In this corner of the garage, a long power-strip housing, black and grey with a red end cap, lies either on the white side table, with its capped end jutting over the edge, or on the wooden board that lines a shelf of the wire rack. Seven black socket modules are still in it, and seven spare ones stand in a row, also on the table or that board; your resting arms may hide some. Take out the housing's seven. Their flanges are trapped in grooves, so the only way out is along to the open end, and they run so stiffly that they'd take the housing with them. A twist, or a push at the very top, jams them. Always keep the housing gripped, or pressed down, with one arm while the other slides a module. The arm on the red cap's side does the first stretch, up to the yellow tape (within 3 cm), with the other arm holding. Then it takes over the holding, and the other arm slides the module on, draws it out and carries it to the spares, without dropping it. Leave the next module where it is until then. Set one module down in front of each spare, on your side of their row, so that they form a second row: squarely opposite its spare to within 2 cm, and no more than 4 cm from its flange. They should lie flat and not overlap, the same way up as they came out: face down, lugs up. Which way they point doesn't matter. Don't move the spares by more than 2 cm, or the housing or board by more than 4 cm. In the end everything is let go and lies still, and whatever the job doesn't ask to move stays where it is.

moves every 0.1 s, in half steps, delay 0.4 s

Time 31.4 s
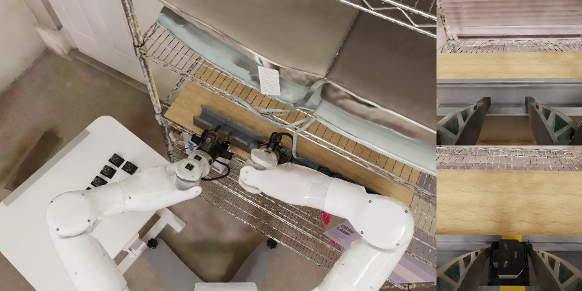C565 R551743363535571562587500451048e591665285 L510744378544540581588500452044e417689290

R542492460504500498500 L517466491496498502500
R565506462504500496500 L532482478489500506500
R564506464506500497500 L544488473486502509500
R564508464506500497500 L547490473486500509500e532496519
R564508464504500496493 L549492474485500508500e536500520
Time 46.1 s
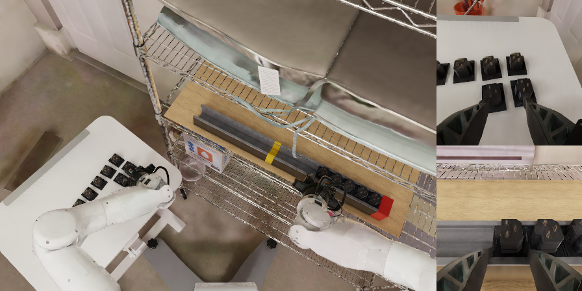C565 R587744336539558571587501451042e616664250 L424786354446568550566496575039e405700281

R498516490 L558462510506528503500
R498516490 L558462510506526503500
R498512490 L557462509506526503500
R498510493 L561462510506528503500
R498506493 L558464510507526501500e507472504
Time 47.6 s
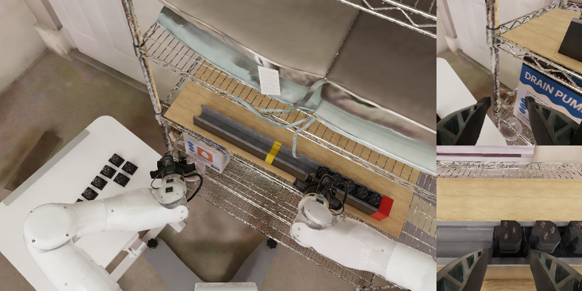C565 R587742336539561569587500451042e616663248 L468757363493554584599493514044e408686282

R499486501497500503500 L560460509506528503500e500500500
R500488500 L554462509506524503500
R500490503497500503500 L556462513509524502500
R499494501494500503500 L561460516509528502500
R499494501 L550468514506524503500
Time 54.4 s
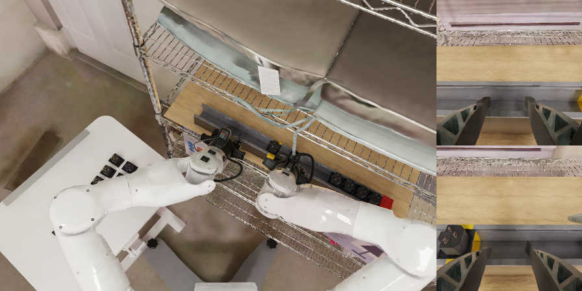C565 R566738347537566566587500450045e607666270 L520737371539556573588500453044e425681293

R558508464 L551494474492500506500
R541512473501500499500 L550498475493500505500
R526512483e510502468 L550496478e542512514
R518510487e501486479 L543498480497500503500e534516513
R517506491501500499500 L535502483
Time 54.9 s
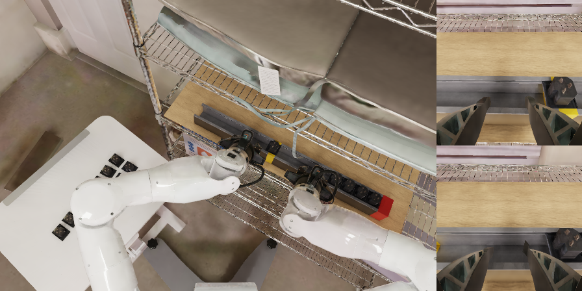C565 R583739339539562568587500450040e618671255 L534737363535567565588500453044e437679298

R507514493 L528500488
R500518494 L521502489
R497518494e488476510 L517500491497500500500
R498514496e485468510 L515500492
R500512494 L514500494
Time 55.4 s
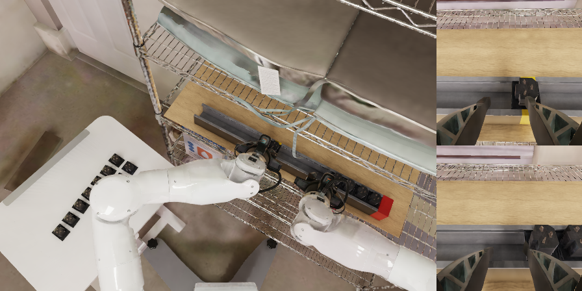C565 R588741336539560569587500450040e621673248 L544736359534569564588500453044e445680300

R500514494 L514502494
R498518493 L514500494499500501500
R500520492e489484512 L510500495
R500518489e490484507 L506500497
R500518489
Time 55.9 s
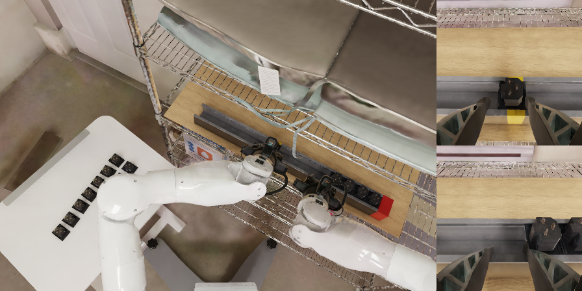C565 R587744336539559570587501450040e619670249 L547736357534570563588500452044e449680301

R500518489
R500518489
R501518487
R501518487
R500518489
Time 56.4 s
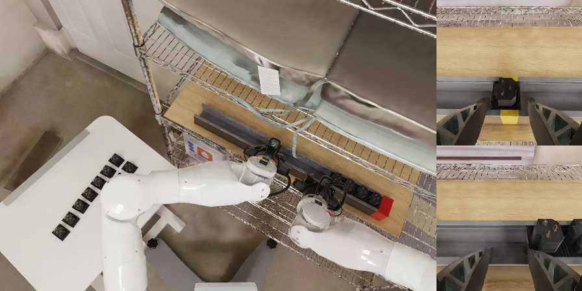C565 R587744337539558571587501451040e618668250 L549737356534571562588500453044e451681301

R500518489
R501518487 L500504508
R501518487 L501510517
R500518489 L504522525
R500518489 L507530528
R501518487 L508530527
R501518487 L511528524
R501518487 L508520515500502500484
R501518487 L502512507499502501484
R501518487 L478504515500500500491
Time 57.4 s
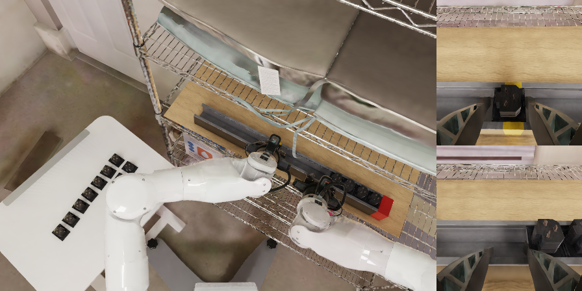C565 R587744337539558571587501451040e618668250 L550741362534570562588500453044e453683302

R501518487 L458502524
R501518487 L438502535
R501518487 L435502535e448518498
R501518487 L431502537e447520495
R501518487 L456504522
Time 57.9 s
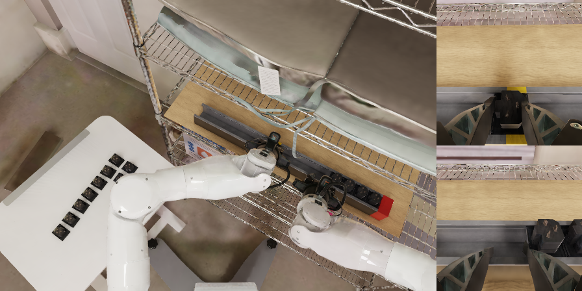C565 R587744337539558571587501451040e618668250 L548743366535570562588499452029e452685302

R501518487 L456500524
R501518487 L446502529
R501518487 L428502540
R501518487 L451500526
R501518487 L451500526e473514494
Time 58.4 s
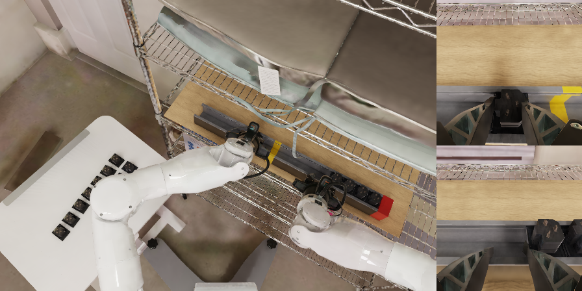C565 R587744337539558571587501451040e618668250 L535743373535570562587499451029e441687301

R501518487 L445500530e467516491
R501518487 L429502541
R501518487 L454500526
R501518487 L451500526
R501518487 L442502531
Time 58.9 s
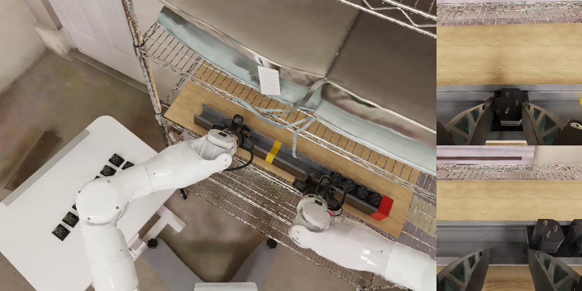C565 R587744337539558571587501451040e618668250 L521744380535570562587500451029e433688298

R501518487 L425502543
R501518487 L450500527
R501518487 L451500526e484514494
R501518487 L443500532e481516494
R501518487 L427502541
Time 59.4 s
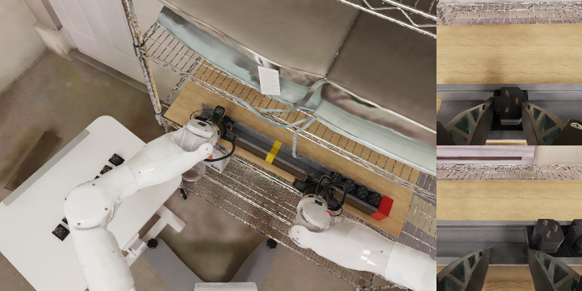C565 R587744337539558571587501451040e618668250 L507744388535570562587499451029e427689296

R501518487 L454502523
R501518487 L453500524499498501495
R501518487 L445500530499500501495
R501518487 L442500533
R501518487 L440500532501498501486
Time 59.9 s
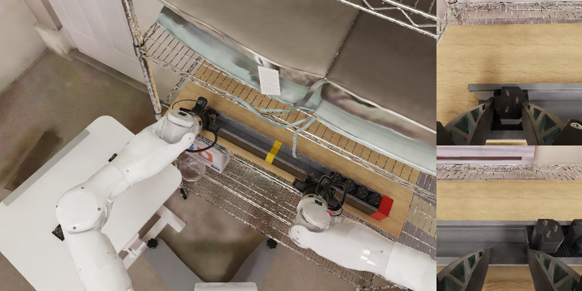C565 R587744337539558571587501451040e618668250 L495744395534570562588499452029e423691294

R501518487 L438500535
R501518487 L443500529
R499518486 L451500506500492500490
R501518487 L457498488500490500490
R501518487 L455498464500482500490
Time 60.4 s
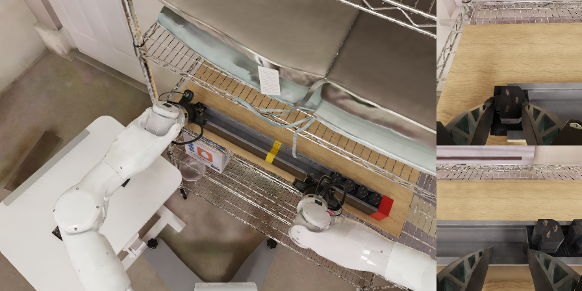C565 R587744337539558571587501451039e618668250 L483743402535571561587500450029e421690293

R501518487 L465498443500478500490
R501518487 L473500432500478500490
R499518486 L473504432500478500490
R499518486 L469508433500478497490
R501518487 L466510433500478497490e459522459
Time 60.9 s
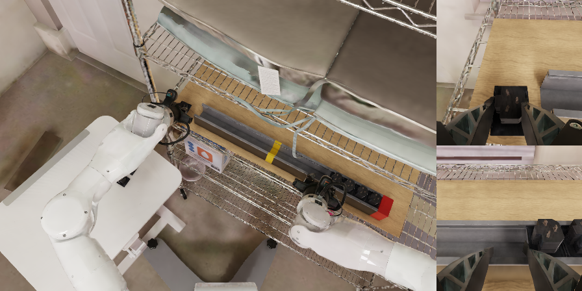C565 R587744337539558571587501451039e618668250 L471743397525571566593500464028e414691288

R501518487 L480506460500486500490e476518475
R501518487 L482512464500486500490
R499518486 L466518455500476500490
R499518486 L463524449499476499490
R501518487 L466530452499476499490
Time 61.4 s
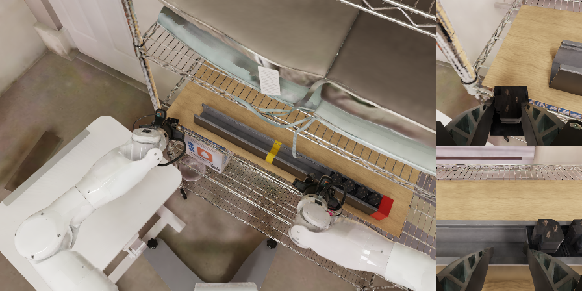C565 R587744337539558571587501451039e618668250 L463744383513571569598500482028e403693278

R501518487 L459536453500470500490
R499518486 L469534463499478501490
R499518486 L470536467497480500490
R501518487 L459540465500472500490e491526486
R501518487 L463540466500476500490e492526488
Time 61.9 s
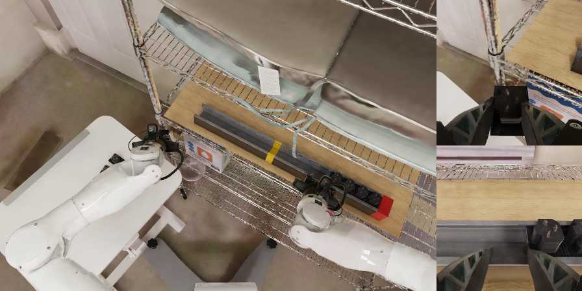C565 R587744337539558571587501451039e618668250 L452750372496570571600500506028e399696273

R501518487 L466540469499476499490
R499518486 L456540468500472500490
R499518486 L462540468500476500490
R501518487 L463542466500476500490
R501518487 L456544465500472500490
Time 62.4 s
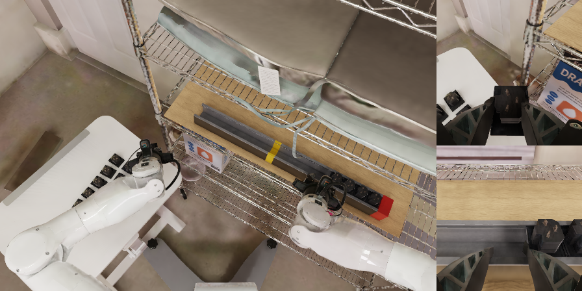C565 R587744337539558571587501451039e618668250 L444758364481570568596500528028e397700270

R501518487 L462542468497476500490
R499518486 L462538468499476501490
R499518486 L456542465500472500490
R501518487 L462542468499476499490
R501518487 L461540469500476500490
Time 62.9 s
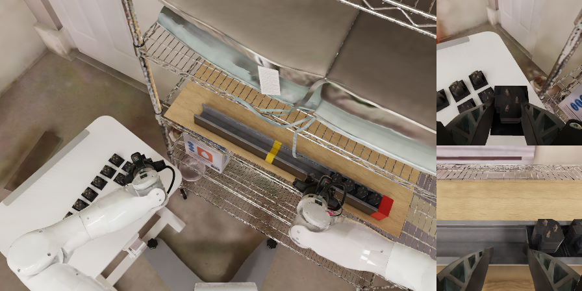C565 R587744337539558571587501451039e618668250 L433769356465571562587500549028e396703269

R501518487 L455542466500472500490
R499518486 L459542468499476501490
R499518486 L462538470499476501490
R501518487 L463538469500476500490e503500506
R501518487 L466534472500480500490e503496506
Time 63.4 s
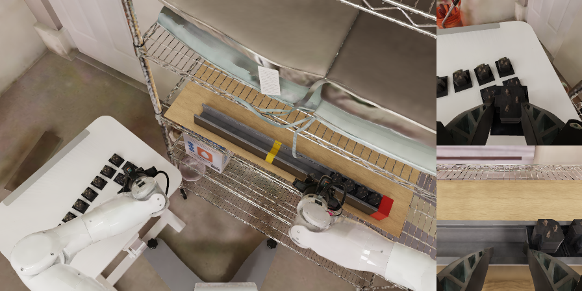C565 R587744337539558571587501451039e618668250 L423778348452571552573499568028e396706269

R501518487 L475522483500486500490
R499518486 L481518488500488500490
R499518486 L482518487500488500490
R501518487 L485518486499490501490
R501518487 L487514488499492501490e503490508
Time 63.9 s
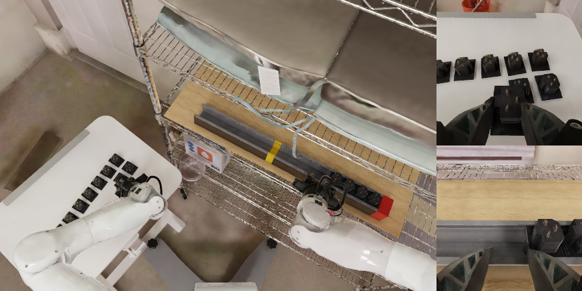C565 R587744337539558571587501451039e618668250 L415786341443571542559499581028e396707269

R501518487 L490512490500494500490e503486508
R499518486 L490508493500494500490
R499518486 L490510493
R501518487 L490510493500494500490
R501518487 L491508492e503488508
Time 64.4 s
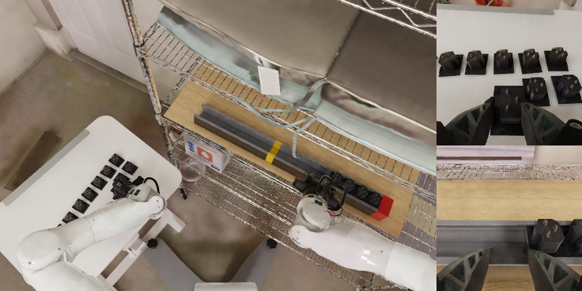C565 R587744337539558571587501451039e618668250 L411790338440571537552500585028e397707270

R501518487 L496504496e503486508
R499518486
R499518486
R501518487
R501518487
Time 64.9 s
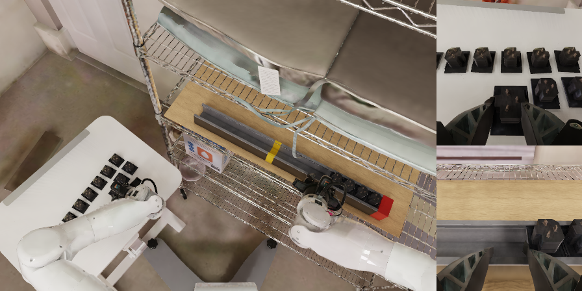C565 R587744337539558571587501451039e618668250 L409792337438571534549500587028e397706271

R499518486
R499518486
R501518487
R501518487 L489508506
R499518486 L478516512
R499518486 L462532517
R501518487e490488507 L454542523
R501518487e490484507 L464548516
R501518487 L478548509
R501518487 L492536503
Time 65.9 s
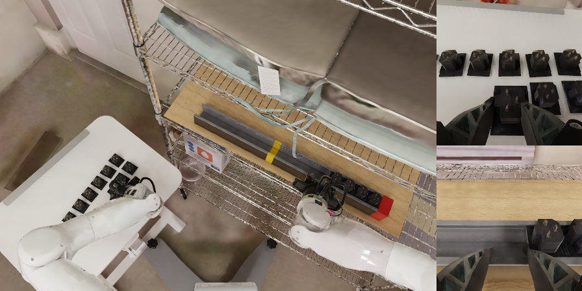C565 R587744337539558571587501451039e618667250 L406795340439571535549499587028e398706271

R499518486 L496522499
R499518486 L500508500500500500514
R501518487 Le505494507
R501518487 Le503494506
R499518486 L500500500500500500491
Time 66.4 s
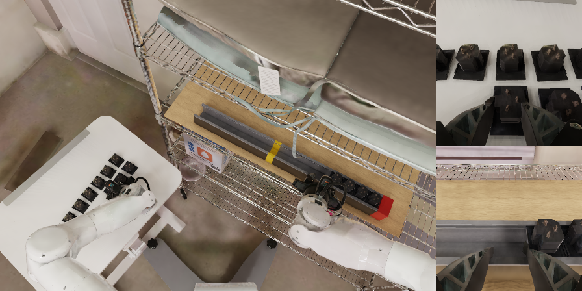C565 R587744337539558571587501451039e617666250 L400804342438571535549500587028e399710273

R499518486 L500500500500500500490
R501518487 L500500500500500500494
R501518487
R499518486
R499518486
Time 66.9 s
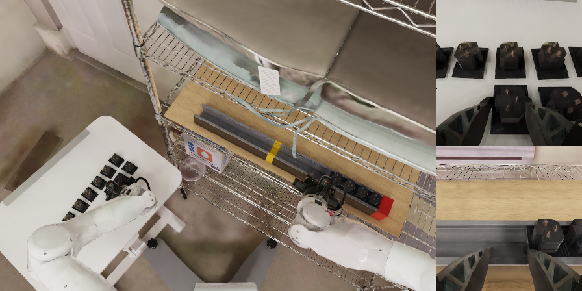C565 R587744337539558571587501451039e617666250 L400805342439571535549500587032e400709273

R501518487 L499500499500500500508
R501518487 L499498499500500500508
R499518486e493490507 L508474494500500500505
R499518486e492490506 L519454491501502501500
R501518487 L535442497503510500500
R501518487 L542444498503514500500
R499518486 L548440501504516501500
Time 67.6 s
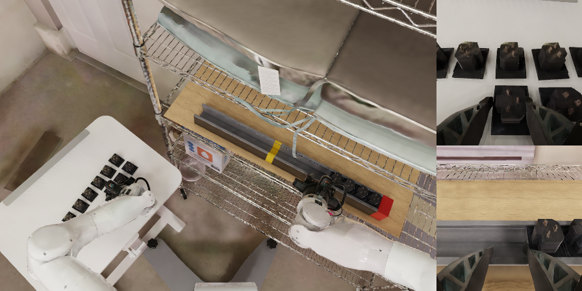C565 R587744337539558571587501451039e617665250 L400803341438571534549500587039e399708273

R499518486 L530466500503510500500
R501518487 L536474509503514500500
R501518487 L549470515504522501500e505476510
R499518486 L566462520507526501500e508472512
R499518486 L541476511504516501500
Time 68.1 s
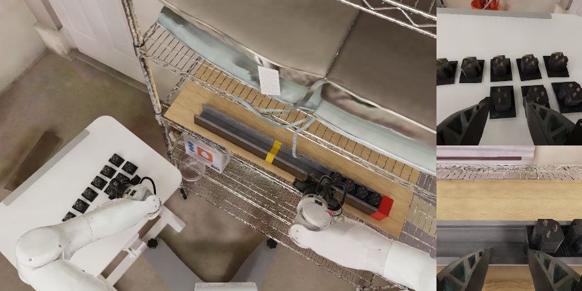C565 R587744337539558571587501451039e616664251 L410790341441569542557498582039e397703271

R501518487 L541476511503516500500
R501518487e495494506 L552470515504522501500
R499518486e493492507 L565462522507528501500
R501518487 L542478514504518501500
R500518489 L540476513504516501500
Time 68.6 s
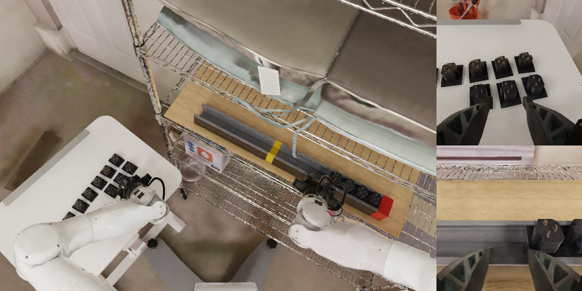C565 R587744337539558571587501451039e616664251 L420783345448567553569497572039e398699272

R500516489 L553468516504522501500e510476512
R500516489 L566462520506526500500e512472514
R500516489 L541476511504516501500
R500512489 L540478510504516501500
R500508492 L553470516504522501500
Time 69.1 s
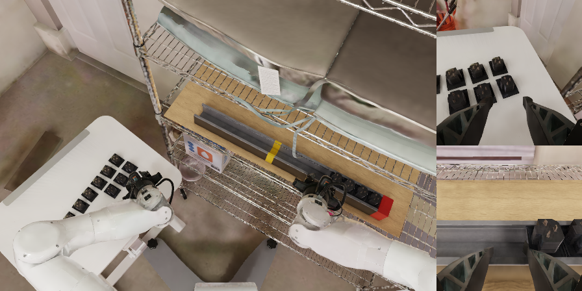C565 R587744337539558571587501451039e615663251 L433775349459563565582494557039e399696274

R501506493 L566460520507528501500
R500506494 L542474514506518500500
R501502496 L541476511504516501500
R500498497 L553468516504522501500
R500494500 L567460521507528501500
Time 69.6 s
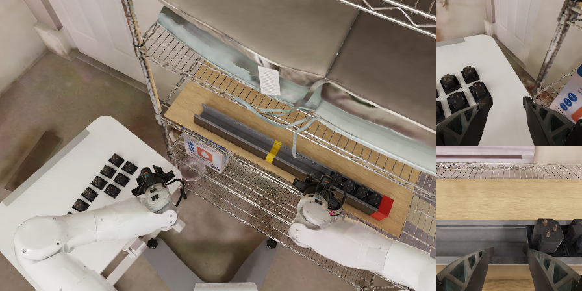C565 R587744336539559570587501451039e615662250 L446768353471560575591493541039e401692276

R500496500 L540474513504516501500
R500492500 L541474511504516501505
R501490499 L554468515506522500505
R501490496497500500500 L566460520507526501500
R501494496 L540476513504516501500
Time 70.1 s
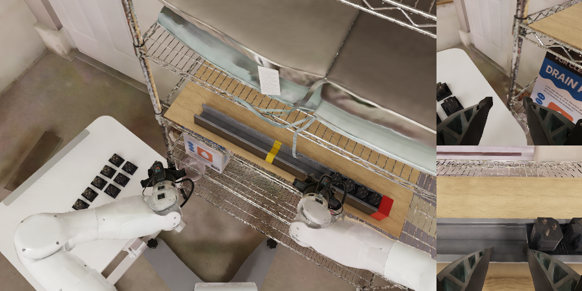C565 R587743336539561569587500451039e615662250 L457761357483557581597493525039e403690277

R503492497499502501500 L540474513504516501500
R501488496497502503500 L553468516504522501500
R501486496 L565458522507526501500
R501490499 L537474513506516500500
R506494497497500500500 L537474513506516500500
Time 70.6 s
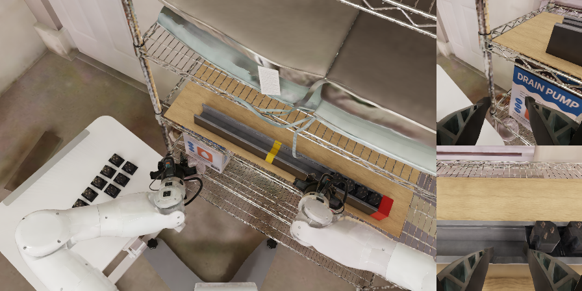C565 R587741335539562568587500451039e616662248 L469755360497554584599494508044e404687279

R505494494 L552468515504522501500
R507490495497502503500 L563458520507526501500
R507494495 L539474514504514501500
R511494497497500500500 L539476514504516501500e506504508
R514496494496500502500 L554472518506524503500e507504510
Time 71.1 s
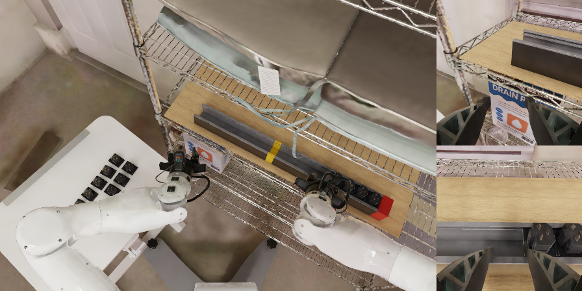C565 R587739335538564567587500451039e616663245 L482747364513550586599495488044e406685280

R514494494 L557468520507524501500
R517496494497502503500 L558478529507522501500
R518498492494500503500 L559486536507522501500
R518496492 L554492536504520501500
R517496494497502503500 L542510534503516500500
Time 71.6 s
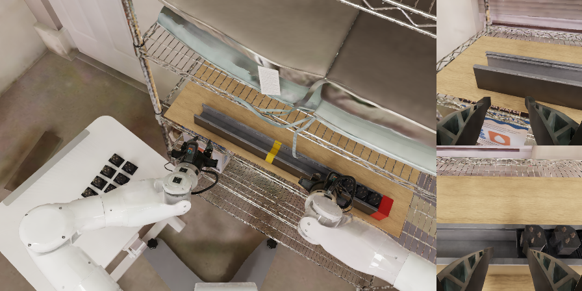C565 R590737333537566565587500451039e618664241 L495740368529546584595497469044e409684283

R514498494 L534518534503512500500e522524523
R513498495497500500500 L527524530501508501500e519526520
R508500497 L519514520501506501500
R507500498 L509516505
R507498498499500501500 L500520497
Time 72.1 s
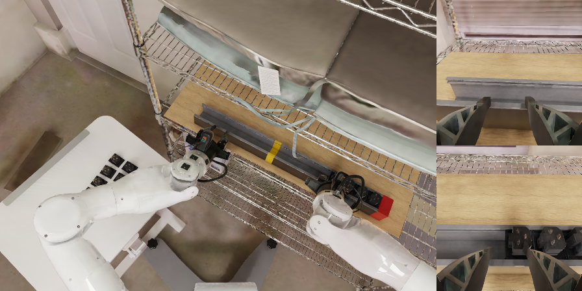C565 R593737332536569563587500450039e619665236 L508740377542543580589499454044e415685288

R504498498 L498524493
R504498498 L498518493
R504502498 L498518493
R504502498 L498524493
L497528492
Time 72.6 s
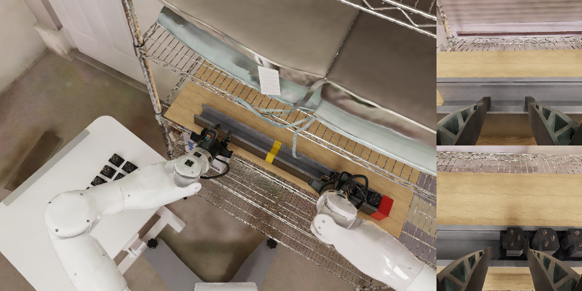C565 R595736331535570562587500451039e620666233 L510744379544542580588500452044e417688290

R503498500 L495532490
L495530490
L494530489494500503500
L494530489494500503500
L495530490494500503500
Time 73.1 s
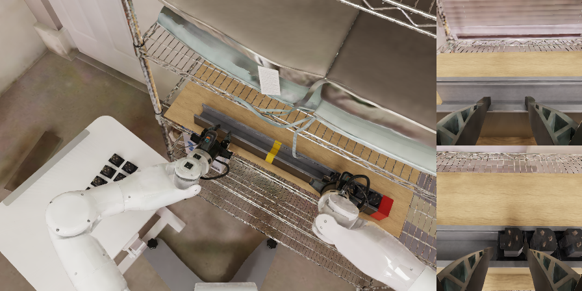C565 R595736331535571562587500451039e620666233 L510744379544539580588500452044e417689290

L495530490494500503500
L494530489494500503500
L494530489494500503500
L494530489493500505500
L495530490493500505500
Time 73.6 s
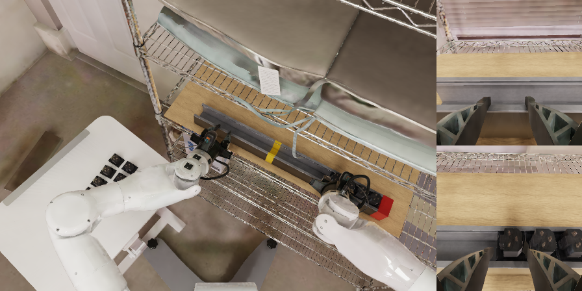C565 R596736331535570562587500451039e620666233 L510744379544539581588500452044e417689290

R506506503 L495530490493500505500
R510512507 L494530489492500503500
R515522514 L494530489492500503500
R515530519 L495530490493500505500
R514530521 L495530490494500503500
R512526519 L494530489494500503500
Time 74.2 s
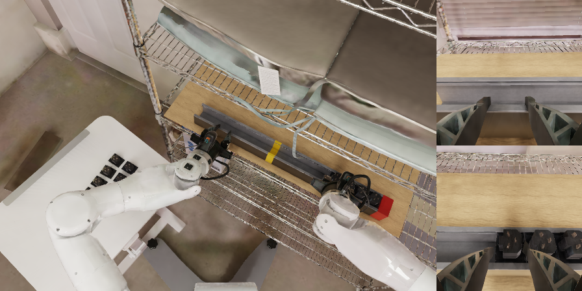C565 R597737332535570562587500451039e620666233 L510744379544539581588500452044e417690290

R506514514499502501490 L494530489493500505500
R502506507499502501490 L495530490493500505500
R488502510500500500494 L495530490493500505500
R475502512 L494530489493500505500
R454502523 L494530489493500505500
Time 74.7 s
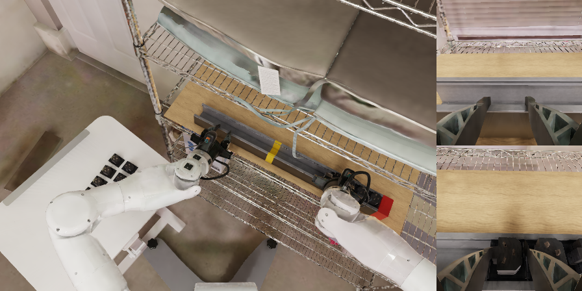C565 R600743336535571561587500451036e620668238 L510744379544539581588500452044e417690290

R442500533 L494530489493500505500
R452500529 L495530490493500505500
R452500529 L495530490493500505500
R443500532 L494530489494500503500
R445498530 L494530489494500503500
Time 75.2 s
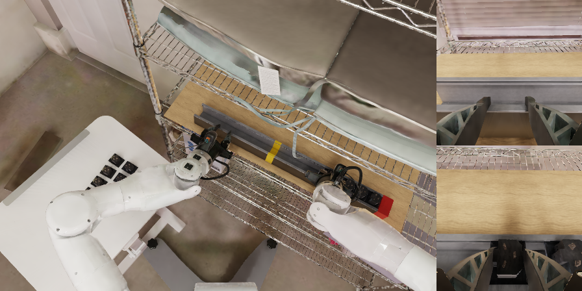C565 R592743341535571561587500450030e618666247 L510744379544539581588500452044e417690290

R447500530 L495530490493500505500
R442500533e468506561 L495530490493500505500
R447500530e478516553 L494530489492500503500
R445500530 L494530489492500503500
R439500534 L495530490493502505500
